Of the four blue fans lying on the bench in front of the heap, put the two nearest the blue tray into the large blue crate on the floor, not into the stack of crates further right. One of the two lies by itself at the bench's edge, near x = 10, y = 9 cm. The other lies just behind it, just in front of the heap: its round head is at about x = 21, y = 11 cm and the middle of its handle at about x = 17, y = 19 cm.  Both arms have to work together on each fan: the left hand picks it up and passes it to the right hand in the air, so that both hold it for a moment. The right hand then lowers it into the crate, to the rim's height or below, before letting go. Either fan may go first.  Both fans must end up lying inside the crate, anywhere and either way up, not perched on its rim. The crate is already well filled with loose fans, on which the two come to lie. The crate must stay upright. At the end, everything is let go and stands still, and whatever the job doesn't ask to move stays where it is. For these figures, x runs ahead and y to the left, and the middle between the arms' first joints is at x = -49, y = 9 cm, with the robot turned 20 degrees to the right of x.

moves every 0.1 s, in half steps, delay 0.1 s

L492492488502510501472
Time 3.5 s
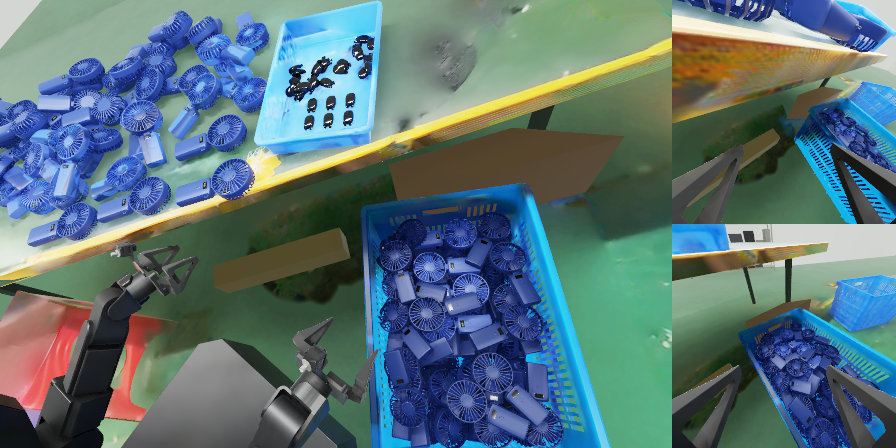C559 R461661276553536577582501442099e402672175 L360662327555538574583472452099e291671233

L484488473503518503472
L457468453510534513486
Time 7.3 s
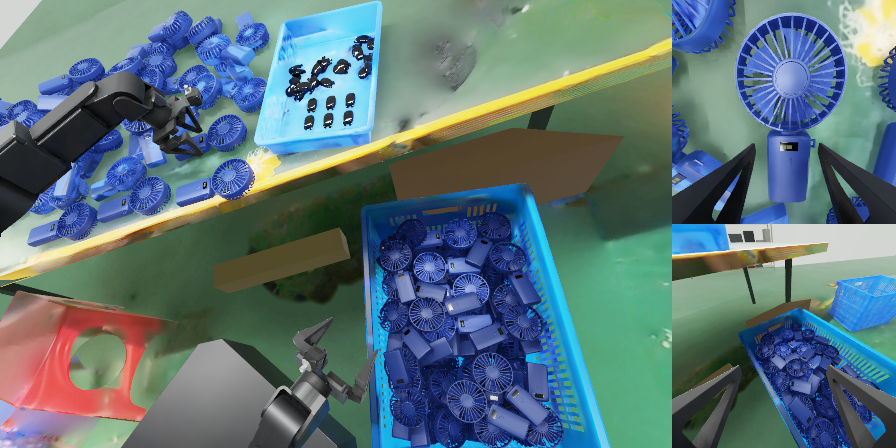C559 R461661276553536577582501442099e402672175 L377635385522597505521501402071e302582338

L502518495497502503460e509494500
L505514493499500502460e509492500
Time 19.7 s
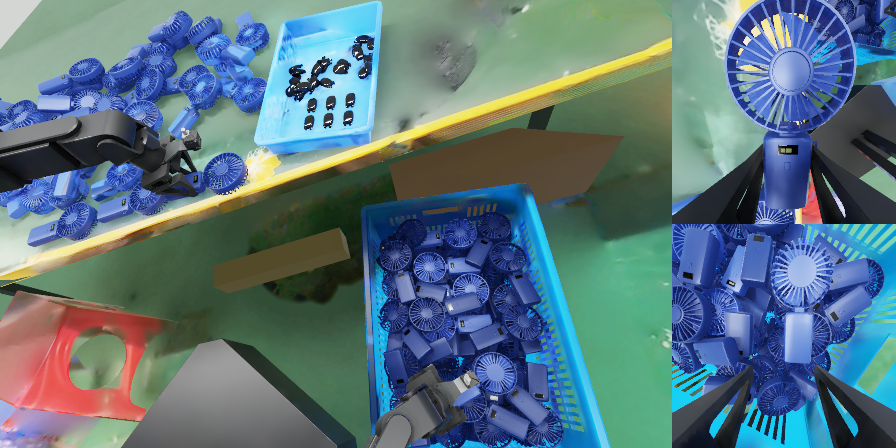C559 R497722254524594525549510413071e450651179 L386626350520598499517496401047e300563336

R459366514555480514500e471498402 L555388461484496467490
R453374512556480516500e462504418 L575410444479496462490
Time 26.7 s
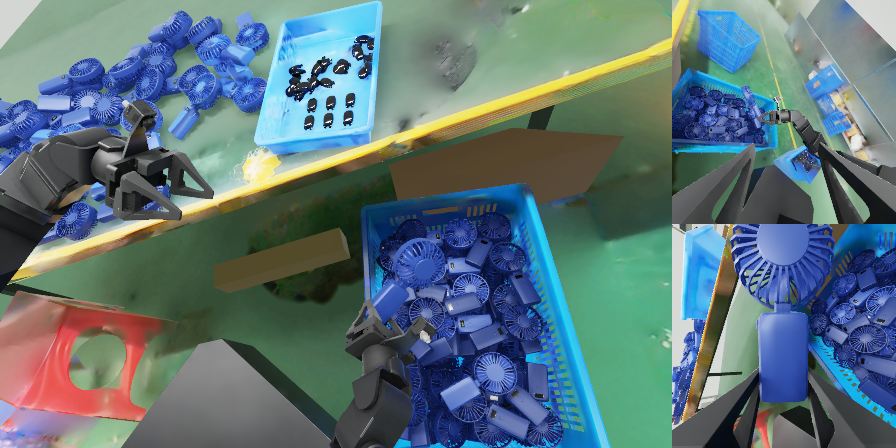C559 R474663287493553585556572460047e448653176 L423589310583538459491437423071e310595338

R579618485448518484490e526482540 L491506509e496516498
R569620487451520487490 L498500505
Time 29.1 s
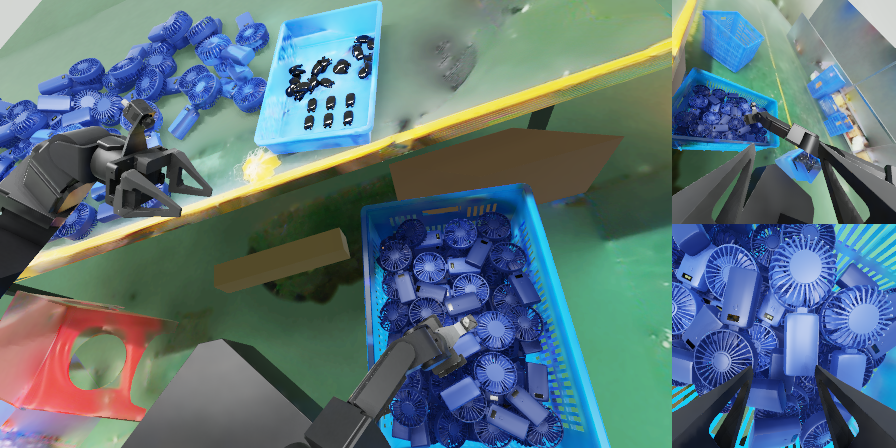C559 R502726279528595515545501411072e453645214 L422590312583539461493437423071e309598338

R488380473504494491500e511516400
R471378483506492492500e508508418
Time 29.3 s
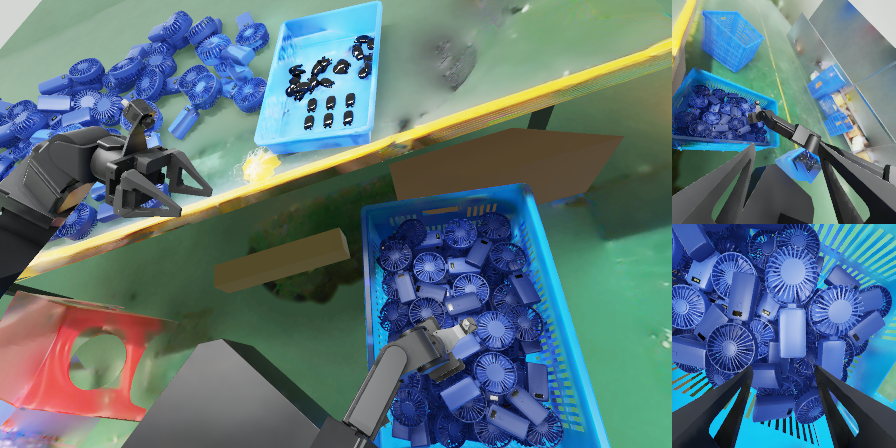C559 R501716275529595513544498410072e454646205 L422590312583539461493437423071e309598338

R465410495508494497500
R483436490505494493500
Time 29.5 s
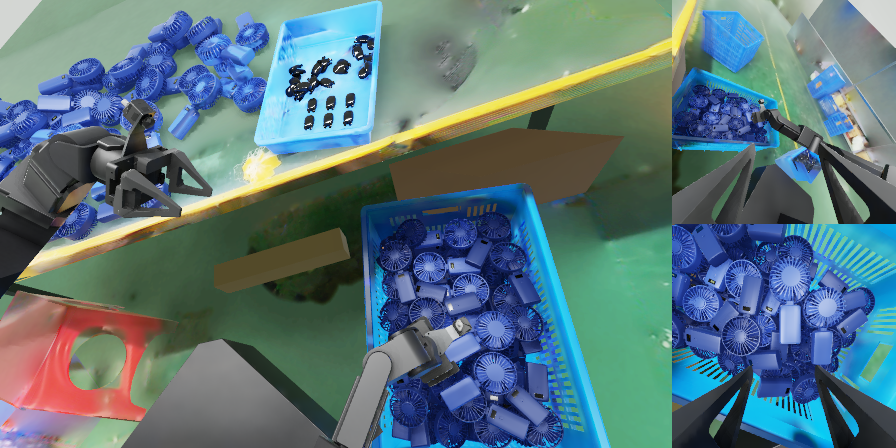C559 R496705275529594515545501411072e454647199 L422590312583539461493437423071e309598338

R497470483
R503496479
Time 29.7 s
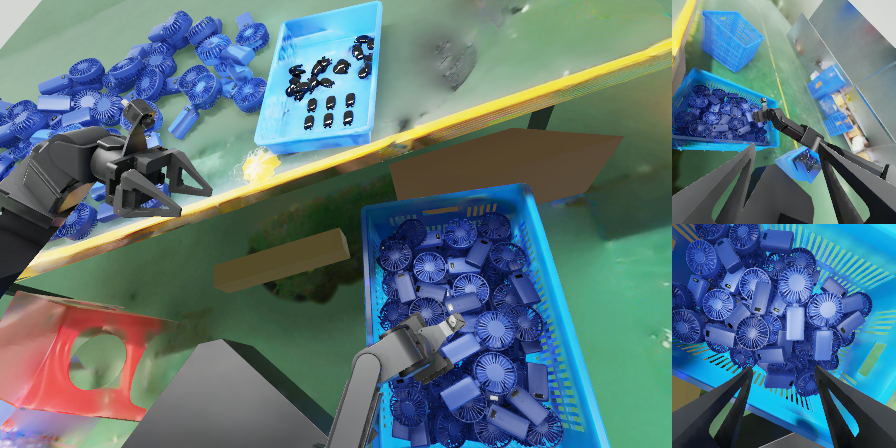C559 R495699275530594518546502411072e455647197 L422590312583539461493437423071e309598338

R504506482
R505504483
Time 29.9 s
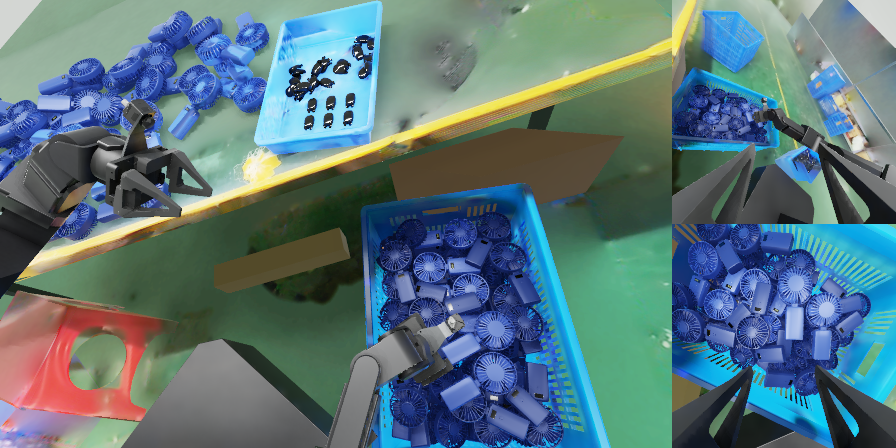C559 R494699275530594518546502411072e455647196 L422590312583539461493437423071e309598338

R505506483
R505506483
R505504485
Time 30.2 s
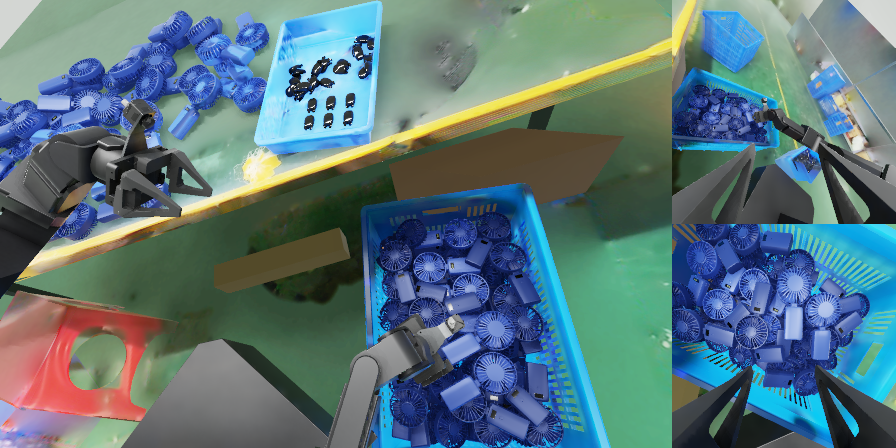C559 R495699274530594518547502412072e455647196 L422590312583539461493437423071e309598338

R504500491
hold
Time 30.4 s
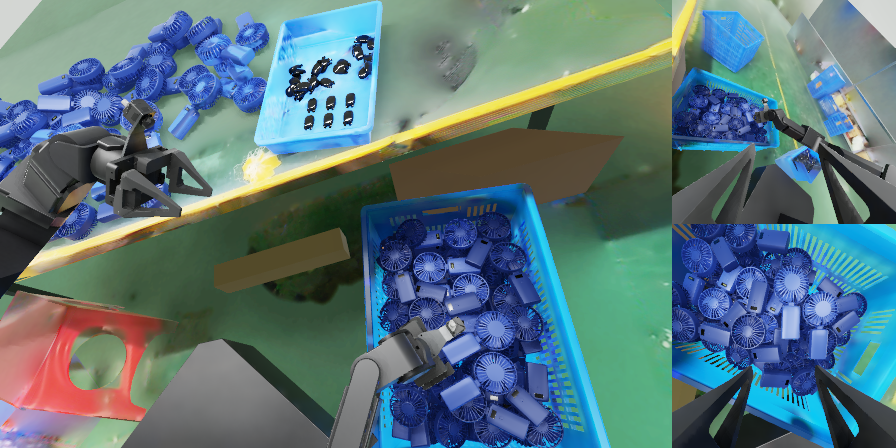C559 R495699273531594517547501412072e455647195 L422590312583539461493437423071e309598338

hold
hold
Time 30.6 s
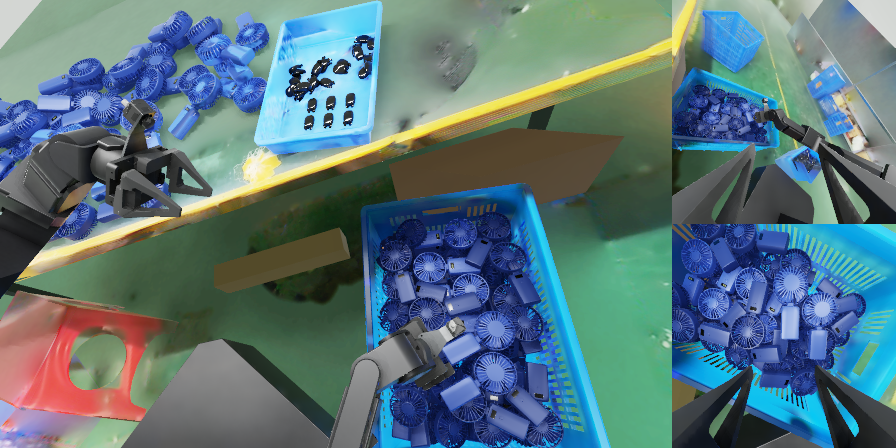C559 R495699273531594517547501412072e455647195 L422590312583539461493437423071e309598338

hold
hold
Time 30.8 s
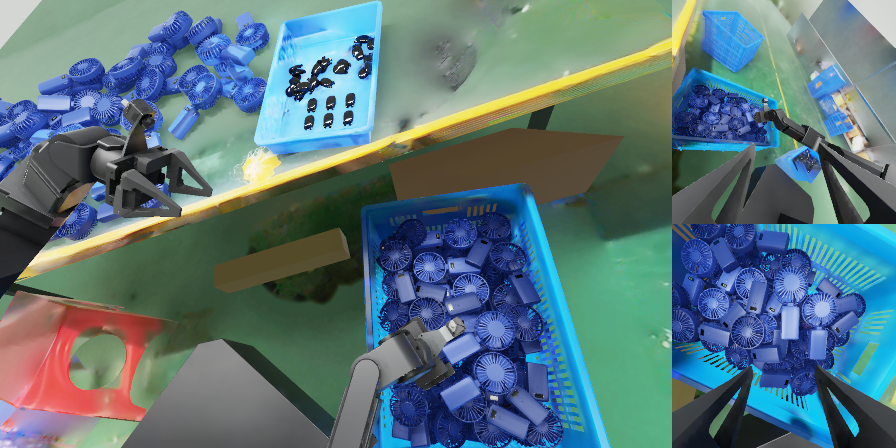C559 R495699273531594517547500412072e455647195 L422590312583539461493437423071e309598338

hold
hold
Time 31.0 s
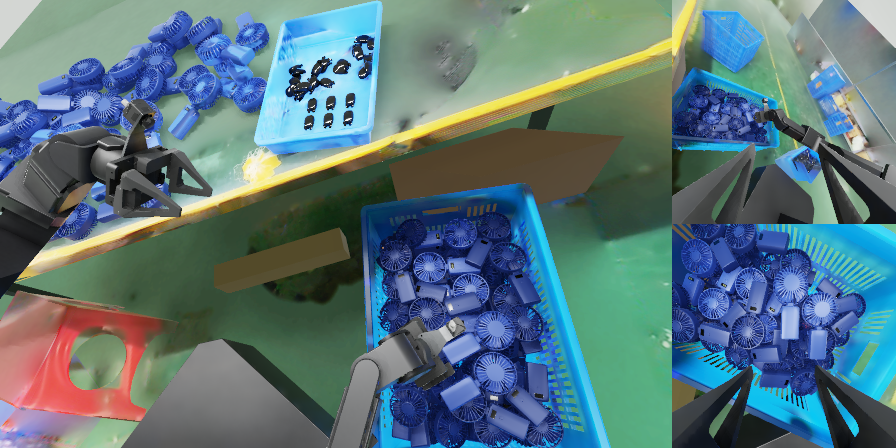C559 R495699273531594517547500412072e455647195 L422590312583539461493437423071e309598338

hold
hold
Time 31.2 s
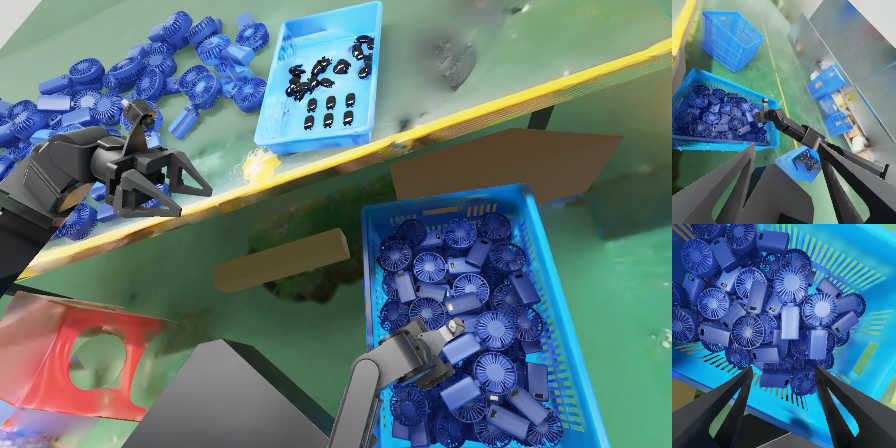C559 R495699273531594517547500412072e455647195 L422590312583539461493437423071e309598338

hold
hold
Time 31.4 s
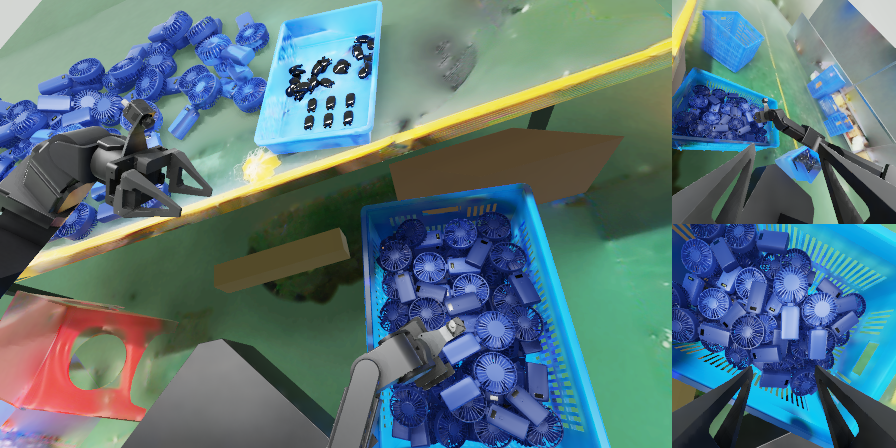C559 R495699273531594517547500412072e455647195 L422590312583539461493437423071e309598338

hold
hold
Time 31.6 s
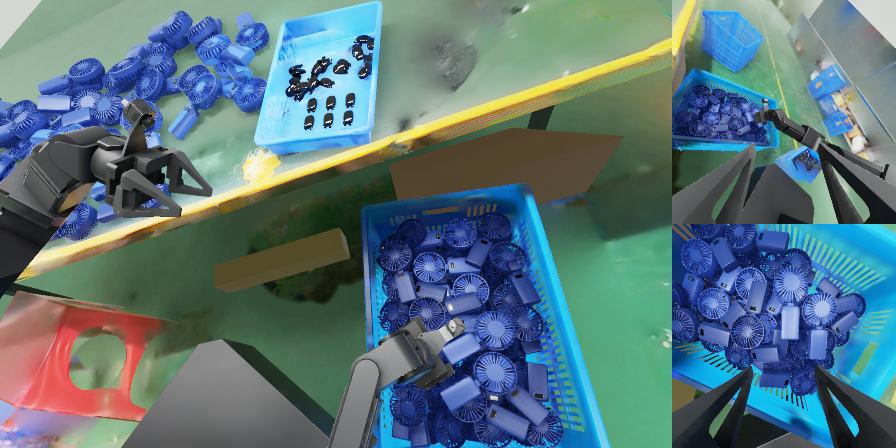C559 R495699273531594517547500412072e455647195 L422590312583539461493437423071e309598338

done
